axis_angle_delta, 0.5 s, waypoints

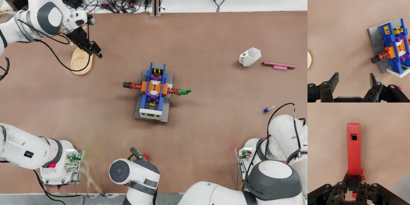R -97 140 48, -1 1 -100, -69 -73 0, 21. L 444 308 271, -12 -33 -94, -46 -81 35, 67. Camera -86 22 1039, 34 0 -94, -1 -100 0

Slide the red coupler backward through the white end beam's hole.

right position: -0.1 -0.3 0.3; rotation: -0.54 -0.84 0.03 0.1; gripper: 0.0
left position: 0.0 0.0 0.0; gripper: 6.7
